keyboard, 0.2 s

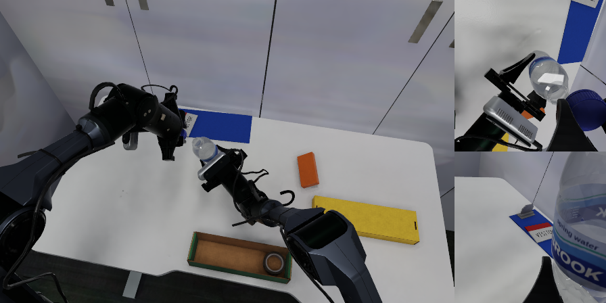R -43 796 470, -50 29 82, 74 -35 58, 55. L -105 633 432, 24 91 35, 1 -36 93, 30. Camera 958, 0 85 52, 100 0 0

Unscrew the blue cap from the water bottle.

R> d22 f17 s1 k3 e3 j3 x10 L> x11
